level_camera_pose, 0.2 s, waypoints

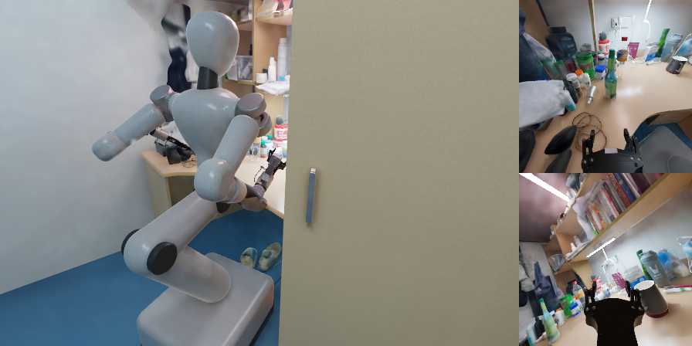R 101 396 1160, 46 -44 77, 86 43 -28, 68. L -431 456 1481, 68 58 45, 55 1 -84, 69. Camera 769, 0 39 92, 100 0 0
R525599540546456577586543472068 L392614620568558545555501416069

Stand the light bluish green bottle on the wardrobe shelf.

R508586582531448580573566515069
